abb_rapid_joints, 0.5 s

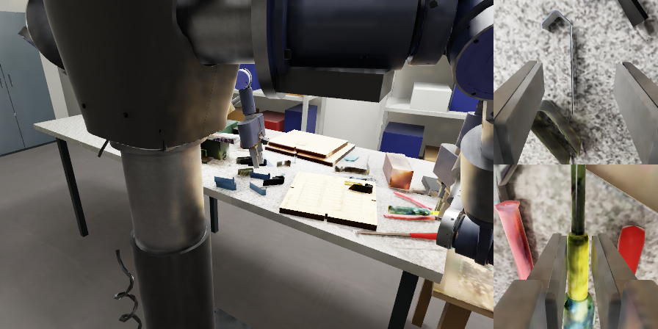R joints 122 -72 -67 -88 9 125 55, 490 -458 65, 0 6 -100, -89 -46 -3, 12. L joints 45 85 -49 -84 -38 102 17, 488 128 69, 4 -20 -98, -98 -20 0, 38. Camera -393 -412 503, 76 51 -39, 56 -83 1
T_ROB_R: MoveAbsJ [122.1,-72.4,-67.4,-88.0,8.7,125.1,55.1], vmax, fine, tool0;
T_ROB_R: g_MoveTo 12.4;
T_ROB_L: MoveAbsJ [44.8,85.2,-49.3,-83.9,-38.4,102.2,16.7], vmax, fine, tool0;
T_ROB_L: g_MoveTo 38.0;

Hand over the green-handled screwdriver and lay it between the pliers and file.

T_ROB_R: MoveAbsJ [121.4,-72.7,-67.4,-87.2,8.7,123.5,55.0], vmax, fine, tool0;
T_ROB_R: g_MoveTo 7.0;
T_ROB_L: MoveAbsJ [45.4,85.6,-48.9,-81.9,-37.6,99.8,16.7], vmax, fine, tool0;
T_ROB_L: g_MoveTo 26.6;
